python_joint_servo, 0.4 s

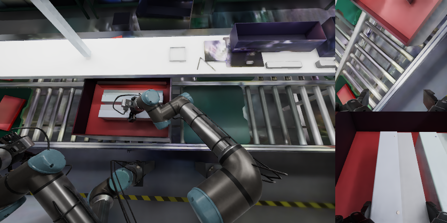R joints 124 -74 100 -139 -61 131, 394 285 242, 2 60 -80, 100 -2 1, 88. L joints 127 -125 107 -99 -83 -88, 170 637 454, 29 37 -89, -73 -51 -45, 88. Camera 152 -4 1039, 29 6 -95, 2 -100 -5
right.servo_j([2.165, -1.298, 1.742, -2.426, -1.063, 2.292])
right.gripper.move(0.088)
left.servo_j([2.218, -2.182, 1.868, -1.730, -1.449, -1.533])
left.gripper.move(0.088)

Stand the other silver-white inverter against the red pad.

right.servo_j([2.162, -1.329, 1.688, -2.346, -1.061, 2.289])
